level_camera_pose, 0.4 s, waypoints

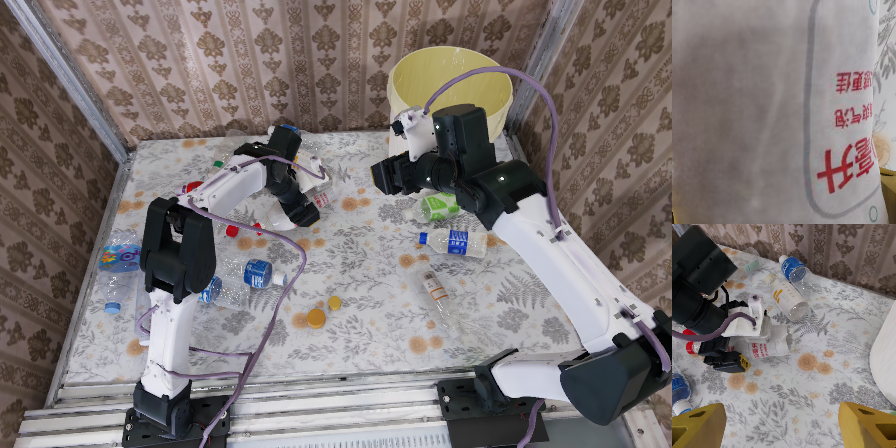R 90 539 476, -51 56 66, 83 11 55, 57. L -92 787 562, 33 92 20, 47 2 -88, 74. Camera 860, -2 84 54, 100 2 0
R522635369449556566583511555057 L477697391533592520547502412074

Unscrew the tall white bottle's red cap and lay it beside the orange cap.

R515636358448551568582510556057 L476687388535591522558497419034
